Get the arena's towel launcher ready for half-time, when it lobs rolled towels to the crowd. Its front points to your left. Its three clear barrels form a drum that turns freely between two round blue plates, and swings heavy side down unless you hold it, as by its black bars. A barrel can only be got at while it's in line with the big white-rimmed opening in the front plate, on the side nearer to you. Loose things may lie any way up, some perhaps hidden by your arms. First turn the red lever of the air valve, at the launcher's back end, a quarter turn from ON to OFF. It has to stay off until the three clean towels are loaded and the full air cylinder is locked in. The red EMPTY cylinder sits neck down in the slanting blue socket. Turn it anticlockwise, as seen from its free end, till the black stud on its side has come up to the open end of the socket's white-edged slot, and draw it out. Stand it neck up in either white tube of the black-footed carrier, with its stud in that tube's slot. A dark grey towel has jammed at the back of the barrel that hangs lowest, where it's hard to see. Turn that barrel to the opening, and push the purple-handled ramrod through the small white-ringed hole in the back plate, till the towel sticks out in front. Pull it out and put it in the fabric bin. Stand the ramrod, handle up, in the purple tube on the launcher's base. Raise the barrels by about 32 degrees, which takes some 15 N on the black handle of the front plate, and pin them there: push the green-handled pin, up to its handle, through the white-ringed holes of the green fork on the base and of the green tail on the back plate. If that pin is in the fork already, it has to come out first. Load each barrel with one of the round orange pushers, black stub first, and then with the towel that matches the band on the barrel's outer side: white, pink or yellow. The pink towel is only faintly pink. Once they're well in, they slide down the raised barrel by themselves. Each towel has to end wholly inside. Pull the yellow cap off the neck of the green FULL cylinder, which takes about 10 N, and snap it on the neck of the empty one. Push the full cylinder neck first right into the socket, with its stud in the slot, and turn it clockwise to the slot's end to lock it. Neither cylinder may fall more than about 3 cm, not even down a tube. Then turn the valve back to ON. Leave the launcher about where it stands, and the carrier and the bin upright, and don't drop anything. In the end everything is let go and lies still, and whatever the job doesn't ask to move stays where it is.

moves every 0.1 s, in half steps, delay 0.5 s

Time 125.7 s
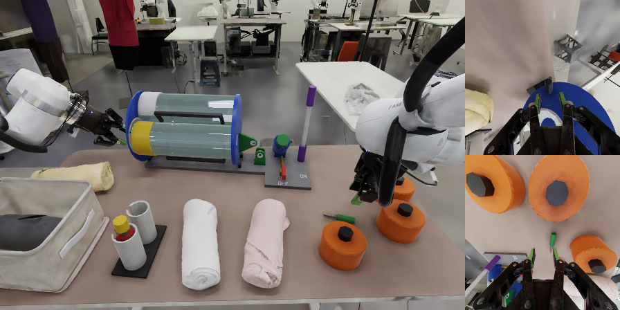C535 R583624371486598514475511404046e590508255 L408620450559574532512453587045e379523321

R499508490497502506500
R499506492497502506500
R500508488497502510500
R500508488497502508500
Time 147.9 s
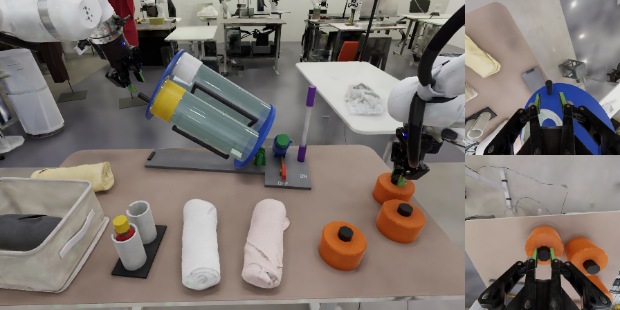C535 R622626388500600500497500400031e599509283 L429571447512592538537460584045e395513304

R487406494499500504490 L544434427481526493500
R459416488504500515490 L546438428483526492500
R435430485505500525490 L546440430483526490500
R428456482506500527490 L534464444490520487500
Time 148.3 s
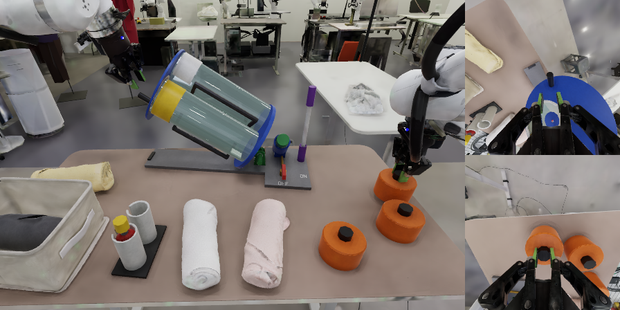C535 R622620389500600500497500400031e598508280 L433566441516593532543464583034e395512302

R433468485507500525490 L525482461494514485500
R435476485507500525490 L521494466496510483500
R461484489504500515490 L513494478497506490500
R461482489504498515490 L511498477500506488500
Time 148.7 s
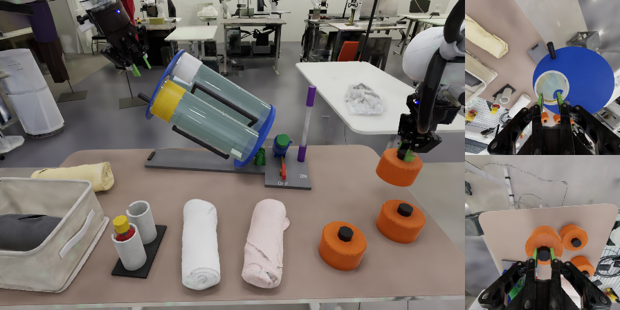C535 R616602387493600502497502400031e597507272 L443552425527595517556471577034e395511299

R445478489507500521490 L515504476500510482500
R430468482508500527490 L520506468501510476500
R459480486504500515490 L511502481502504486500
R459484490504500515490 L511502479502504486500
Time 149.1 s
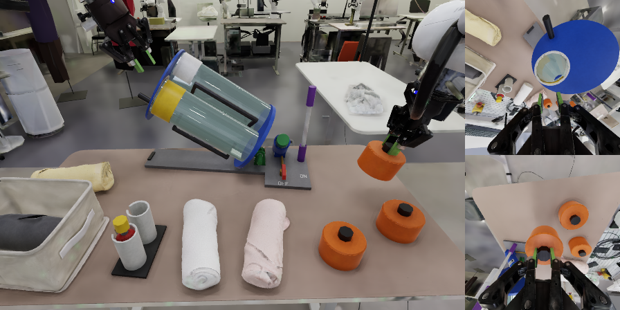C535 R603595384476597507496506400031e597507264 L448548416538592509561468573034e395509296

R447478491505500521490 L518502474500508482500
R431468485509500525490 L520506468499510478500
R461480487504500515490 L511504481500506488500
R459482490504500515490 L513500482502506486500
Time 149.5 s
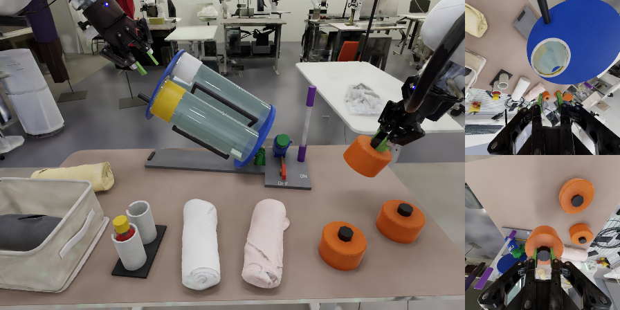C535 R592590382463592511495510401031e597508258 L452548411550586507560460569034e393508291

R447476491505500521490 L517500476503508480500
R431468485509500525490 L518504468501510476500
R461482489506500515490 L511504481500506488500
R461484491506500517490 L513500480500506488500
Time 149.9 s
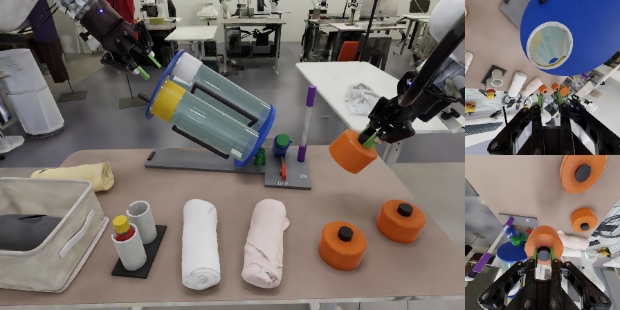C535 R581585379451586514493512401031e598508253 L455549406561579504558452566034e393507286

R445476491505500521490 L518500472500508482500
R431468485509500525490 L521504466501510476500
R459480490506500515490 L511504479500506486500
R461484493506500517490 L513500480500506486500
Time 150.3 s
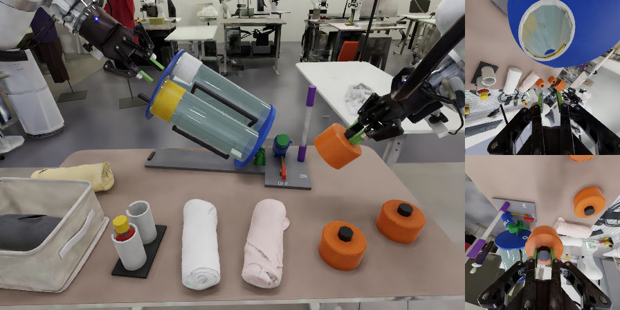C535 R571580377440578517492515401031e599510248 L458549402571571501555444562034e392506282

R449476491505500521490 L518498474500508482500
R431468485507500525490 L521502466501510478500
R459480490506502515490 L511502479500506486500
R461482493506502515490 L511500479500506486500
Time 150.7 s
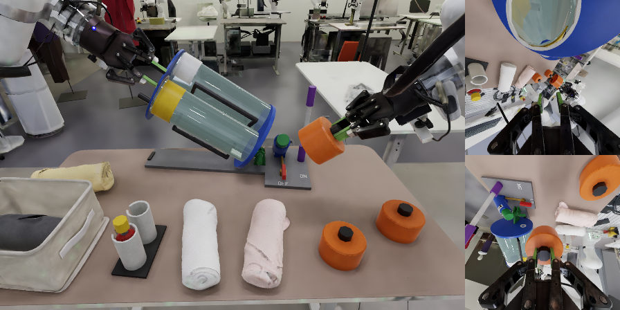C535 R560576374429568520490518402031e601511243 L462549397579561498550437559034e391506280

R449476491507500519490 L516500472500510482500
R431468485509500525490 L523502465501510478500
R459482492504502515490 L513502480500506486500
R461482493504502515490 L511500479500506486500
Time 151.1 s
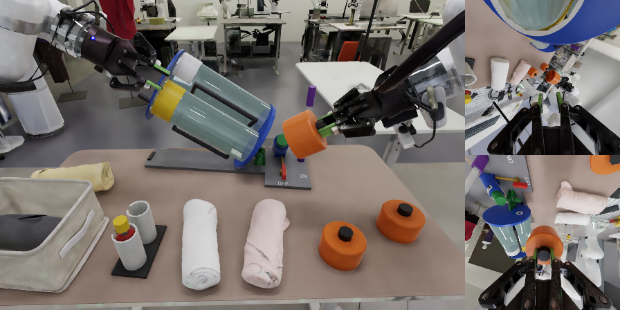C535 R549571372420556522487519403031e603512240 L465550392586551494545431556034e391505278

R449472489507500521490 L516498474500510482500
R431468485509500525490 L520502468501510476500
R461484493504502515490 L513502482500506486500
R461480493504502515490 L513500482500506486500
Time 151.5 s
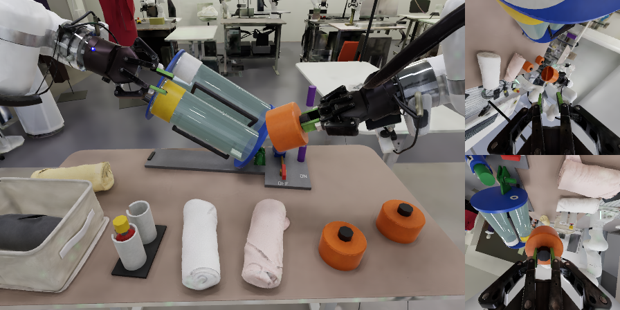C535 R539566370413544524484522404031e606514237 L468550387591539489539425554034e390505277

R449472489507502521490 L518498474500510482500
R433470485509500525490 L520504468501510478500
R461484493504502515490 L513504482500506486500
R468484496504502513490 L510498483500506488500
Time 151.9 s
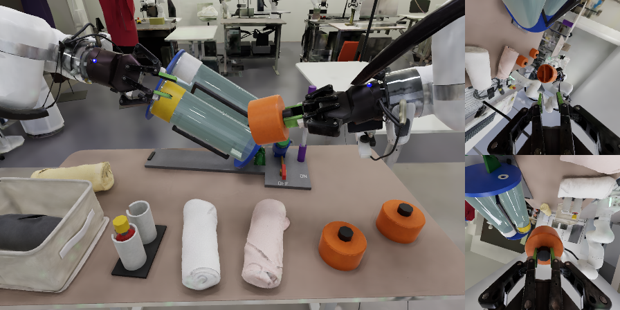C535 R528561367408531525481523404031e609514237 L471550381595527484531420552034e390505277

R466482495504502513490 L510498483502506488500
R461484493504500513490 L510504483500506488500
R474488499503502508490 L508502487499506490500
R480488499503502508490 L508498489501506492500
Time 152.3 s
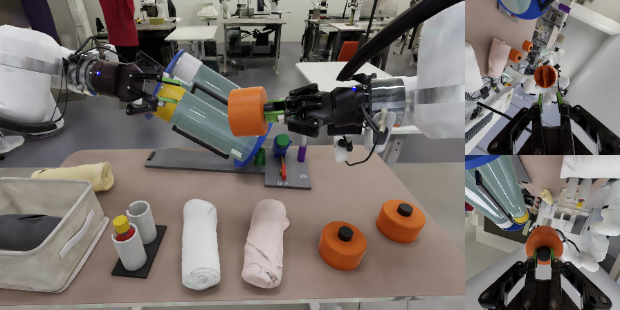C535 R518556365405517526478524405031e611514237 L475550376597515479524417550034e390505278

R482490498503500506490 L505500493501504494500
R488496498 L503500494
R490494501501500504490 L503500494501502496500
R488492498501500506490 L505498495
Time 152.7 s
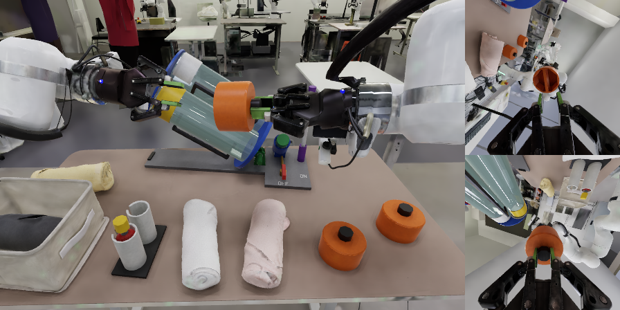C535 R511553363404508527476524406031e611514239 L476550373597507476518415549034e390505279

R486492498501500506490 L505500493499502496500
R486494498503502506490 L505500495499504496500
R490494501 L505500495
R494498499
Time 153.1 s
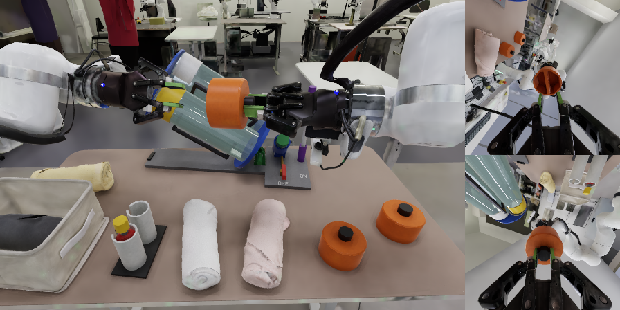C535 R508552363404504527475524406031e611514240 L477550372597503474516414548034e390506280

hold
hold
hold
hold
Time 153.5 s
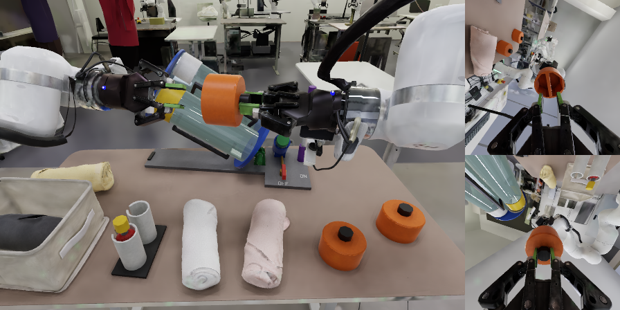C535 R506550362404500527474524407031e611513241 L478550370596501473514414548034e391506281

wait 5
L506502497
L513500494
L532500490496500499500
L544498486494498501500
L532500490
L523498493
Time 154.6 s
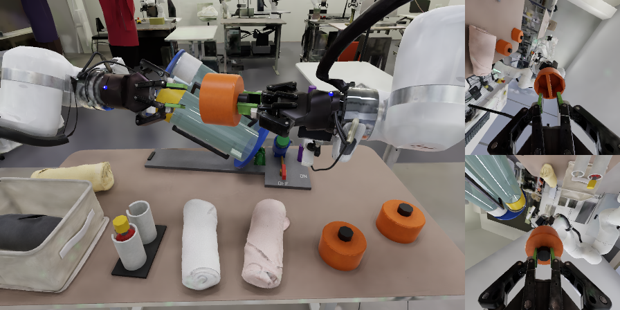C535 R505550362404500528473524407031e611513241 L479550370596500472514414548034e391506281

L521498493498498500500
L532500488
L521500493498498502500
L513498496
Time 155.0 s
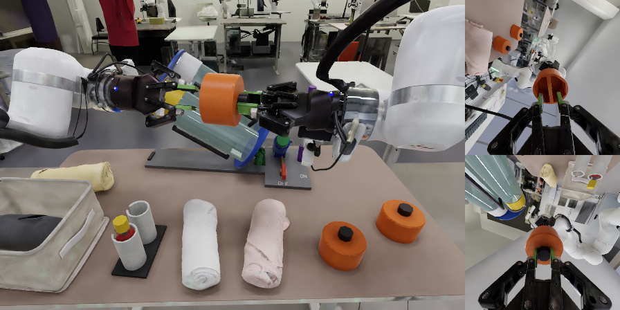C535 R505550362404500528473524407031e611513241 L485550368596500471515415550034e392506281

L512498498
L517500496
L516498498
L512498498
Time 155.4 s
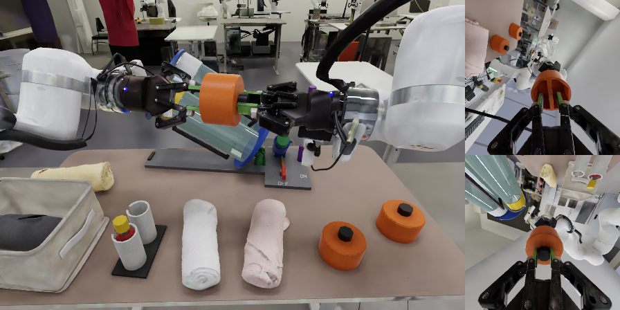C535 R505550362404500528473524407031e611513241 L490550366596501472516416551034e392506280

L512500498
L512500498
L508500499500498500465
L502500500500498500465
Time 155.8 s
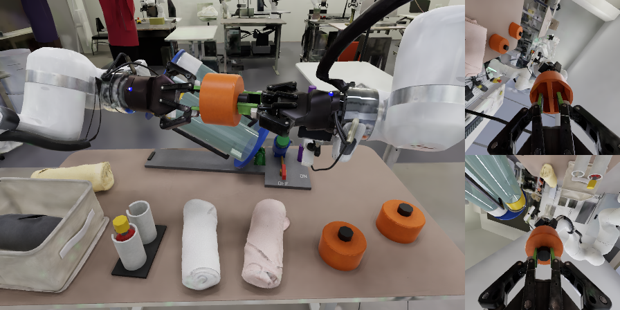C535 R505550362404500528473524407031e611513241 L493550365596501472516416552034e393506279

L500500502500500500468
L500500502500500498478
L500500500500500498488
L498500500500500500489
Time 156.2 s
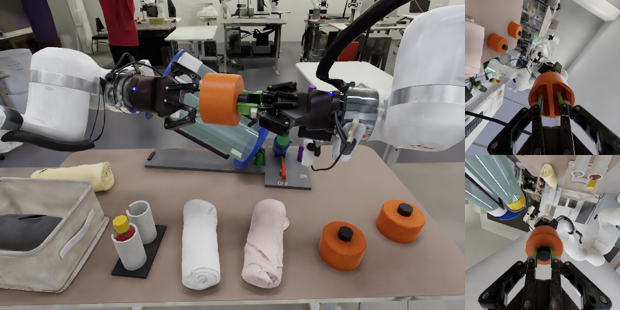C535 R505550362404500528473524407031e611513241 L495550364596501472516416552033e393506279

L498500500500500500489
L498500500500500500489
hold
hold
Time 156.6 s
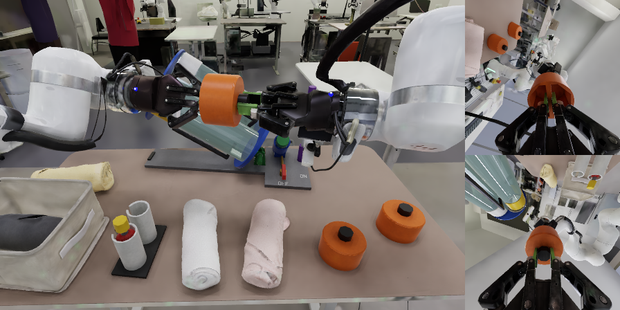C535 R505550362404500528473524407031e611513241 L495550365596501472516416552010e393506279

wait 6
R500500502500500500524
R500500502500500500524
R500500502500500500524
R498504498500498500516 L504496499
R496504497500498500507 L506496499
L504498501
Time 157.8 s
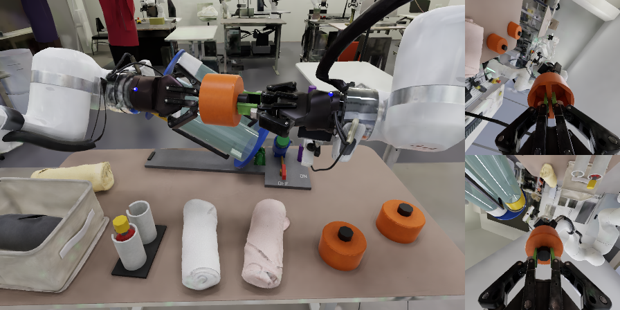C535 R505550362404500528473525407031e611513241 L495550365596501472516416552010e393506280

hold
hold
hold
hold
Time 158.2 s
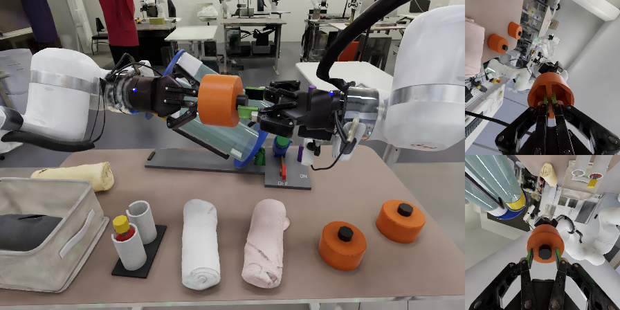C535 R505550362404499527473524407055e611513241 L495550365596501472516416551010e393506279

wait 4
R513500496 L492500503
R525500491 L483500506
R547504492499502496479 L459500517506500501490
R561508496499504494479 L440500524512502504490
R544514516500508488483 L433500533518504504490
R520522533500512486493 L439502536522506505490
R503524541500512484500 L449504537522506505490
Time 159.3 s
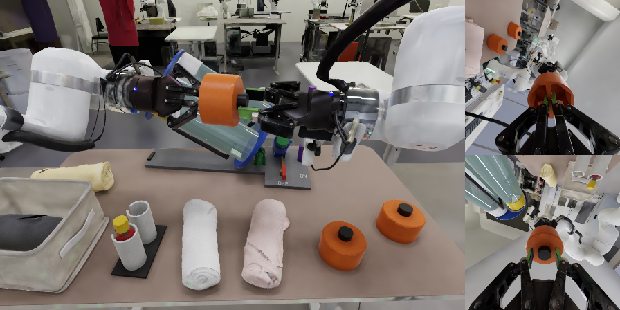C535 R507550362404499527473525407055e611514241 L495550365596501472515416552010e393506280

R500524548500514482500 L447502537522506505490
R499526552503514480500 L443502537524506505490
R493526555501514480500 L442504539523506507490
R492526557500516482500 L442502539523506507490
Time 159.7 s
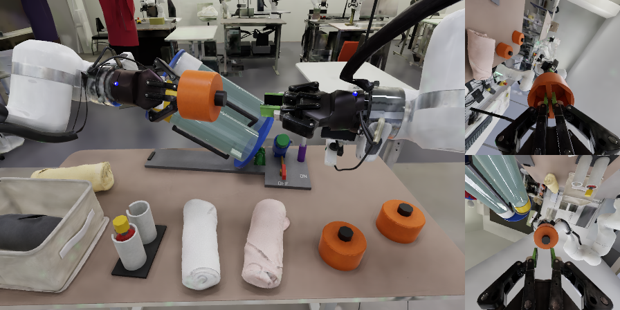C535 R516552364405505531471527408034e613516236 L483550371596506472518411543010e391506281

R494526558503516480500 L444502539525506505490
R493524554503516480500 L443502537524506505490
R494526558500516482500 L442504539523506507490
R496526558500516482500 L442502539525506507490
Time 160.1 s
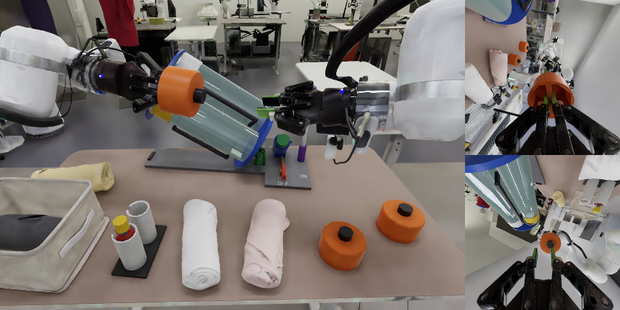C535 R516558374410517540466532411034e608513242 L472550380595514471522406526010e391507287

R494526556501516480500 L442502539524506505490
R494524556503516480500 L441502536524506505490
R493524555503516480500 L440504540523506507490
R496526558500516482500 L442502539523506507490
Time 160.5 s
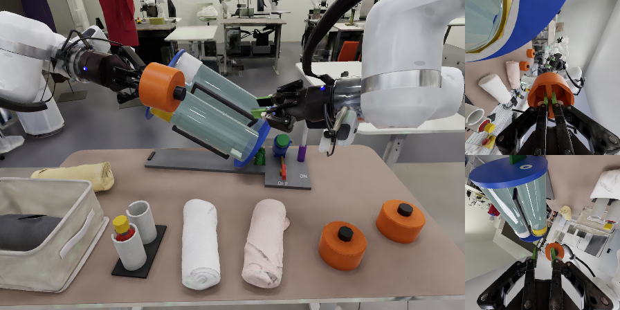C535 R515564386419530550462538416034e602509250 L460551389593523471527404508010e390508293

R495524554500514484500 L442502539524506505490
R496520548502514484500 L442504539524506505490
R498520546502514484500 L442502539523506507490
R497514534502510488500 L442500539523506507490
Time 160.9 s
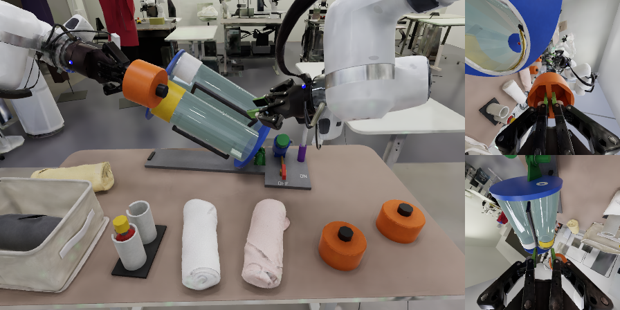C535 R514570397430540559459545421034e595507261 L448551398591532474531405489010e388510299

R497508522499506492500 L442500539523504507490
R500504512499504496500 L440502538524504505490
R497502506 L448506543524506505490
L453508550523506507490
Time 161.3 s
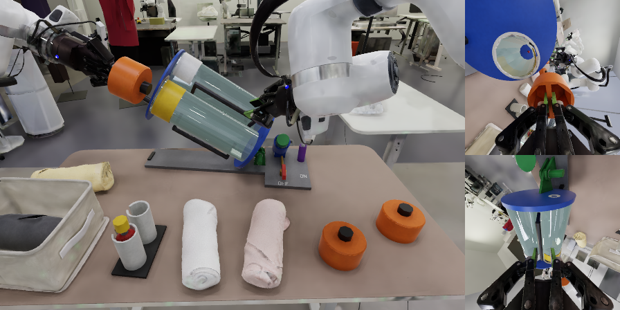C535 R514575408442548566458551425034e589507272 L437551407589540478534410472010e387513305

L471506532515504506490
R502498498 L499510526508502503490
L517514526
L516516530504502503490
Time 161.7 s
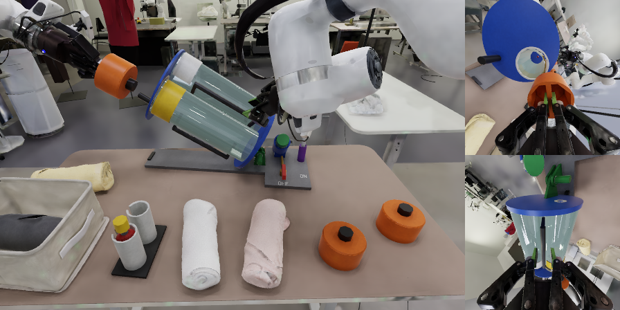C535 R513577413447551568458554427034e586508277 L425552416586547484536418455010e385516311

L513510524
L512504516
L514508514
L513508512
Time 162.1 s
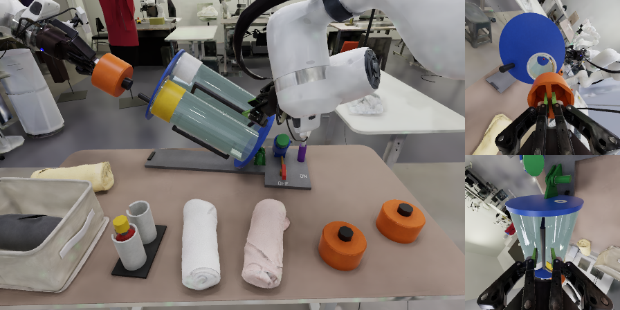C535 R513577413447551568458554427034e586508278 L421553423585551487537424446010e383519316

L509504509
L507502507
L509504509
L507506509
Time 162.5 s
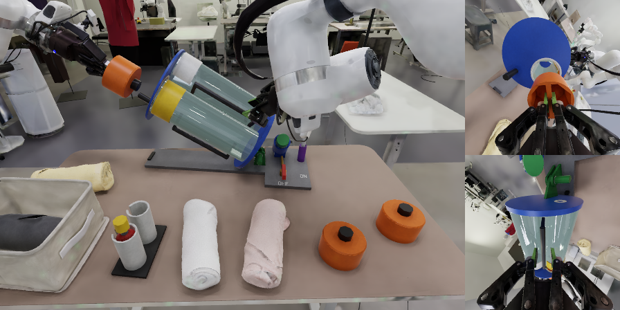C535 R513577413447551568457554427034e586508277 L425556428584552487537425445010e384522320

L507504509
L503502504
hold
hold
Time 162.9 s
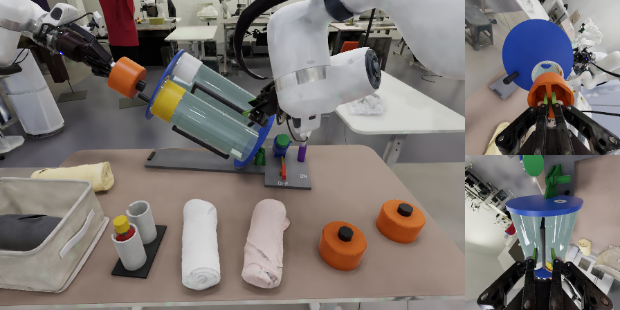C535 R513577413447551568457553427034e586508277 L427557430584552487537425445010e385524322

hold
R497502506
R494506513500502498500
R484516528
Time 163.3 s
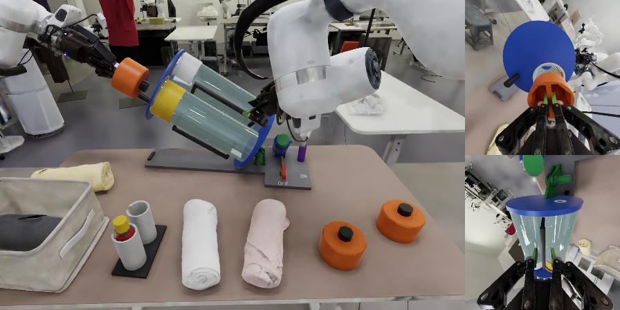C535 R513577413447551568457554427034e586508278 L429558431584552486537425445010e385525324

R479522536
R484514526
R489508521
R486508516
R485516520
R489512519
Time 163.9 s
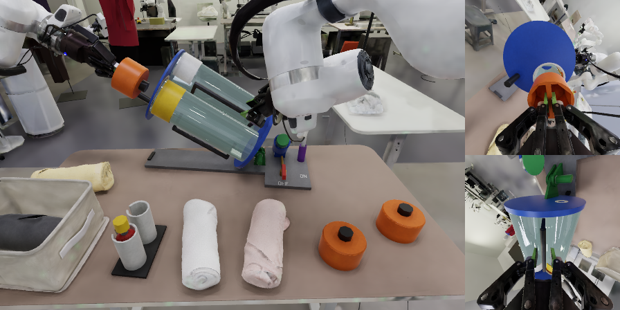C535 R511580416448551568457554427034e584509281 L429558431584552487537425445010e385525323

R492504513
R495500507500502500489
R497502504500502500489
R498500502500500500492
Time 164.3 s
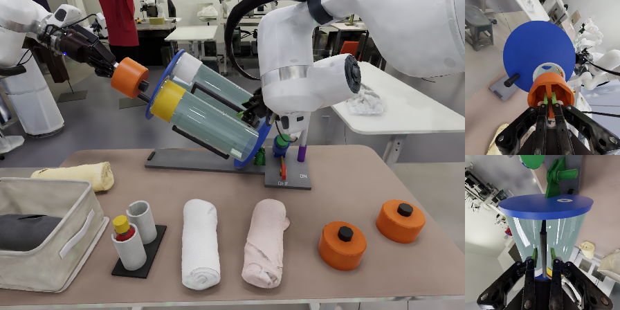C535 R509582420448551568457554427034e582510286 L428558431584552487537425445010e385525323

hold
hold
hold
hold
